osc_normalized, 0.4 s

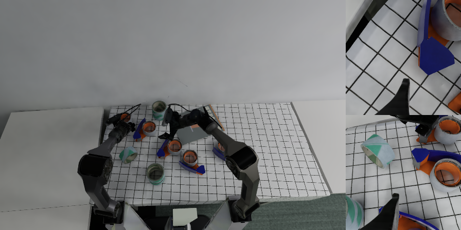R 362 63 198, 14 72 -68, 98 -20 -2, 98. L 394 295 90, 36 23 -90, 56 -83 1, 73. Camera -95 20 1066, 52 -1 -85, -1 -100 0

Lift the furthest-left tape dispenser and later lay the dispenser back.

[0.148, 0.257, -0.028, 0.121, -0.026, 0.163, -1.00, -0.008, 0.004, 0.005, -0.001, -0.004, -0.013, -0.48]
